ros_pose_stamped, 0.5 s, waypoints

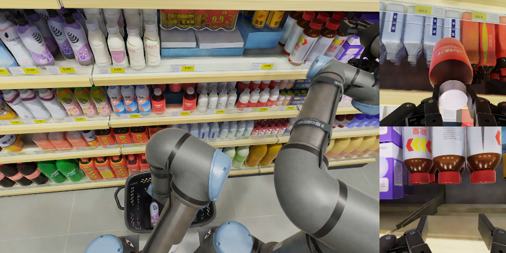R 547 -634 244, 96 -17 -25, 17 99 0, 63. L 420 -93 -339, 89 9 -45, -13 99 -7, 33. Camera -80 5 619, 55 -12 -82, -11 -99 7
right_pose: {position: {x: 0.5475, y: -0.6339, z: 0.2435}, orientation: {x: 0.067, y: 0.786, z: -0.053, w: 0.612}}
right_gripper: {position: 0.0625}
left_pose: {position: {x: 0.4200, y: -0.0931, z: -0.3386}, orientation: {x: -0.075, y: 0.849, z: 0.005, w: 0.523}}
left_gripper: {position: 0.0331}

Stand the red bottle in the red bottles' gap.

right_pose: {position: {x: 0.5474, y: -0.6338, z: 0.2436}, orientation: {x: 0.068, y: 0.786, z: -0.052, w: 0.612}}
left_pose: {position: {x: 0.4700, y: -0.0701, z: -0.1623}, orientation: {x: -0.066, y: 0.714, z: -0.031, w: 0.696}}
left_gripper: {position: 0.0000}
